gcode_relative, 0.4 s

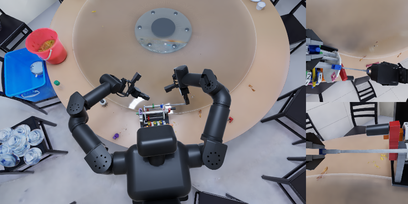R 364 -259 179, -68 -25 -68, 71 0 -71, 12. L 419 30 198, -25 -76 -61, -72 -27 64, 18. Camera 10 4 1258, 33 -1 -94, -9 -100 -2

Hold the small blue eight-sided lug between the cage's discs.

T1 G91 G1 X0.0 Y0.0 Z0.0 A0.0 B0.0 C0.0 S0.0
T2 G91 G1 X-18.9 Y-37.2 Z2.5 A-3.8 B2.4 C-8.7 S0.0
